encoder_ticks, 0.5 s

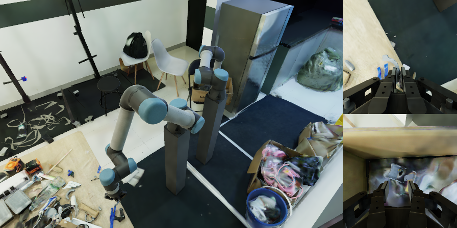R joints -237 -1 59 -157 -90 -2, 532 -832 -166, 10 -14 -99, -83 -56 0, 35. L joints -97 -44 107 -153 -90 120, -66 841 80, 0 -1 -100, -60 -80 1, 8. Camera -627 962 1265, 50 -51 -70, -72 -69 0
-654,2032,2715,260,1030,2030,35,946,1543,3270,313,1023,3418,8

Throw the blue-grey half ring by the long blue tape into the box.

-654,1860,2850,294,1030,2030,35,946,1531,3272,320,1023,3418,0
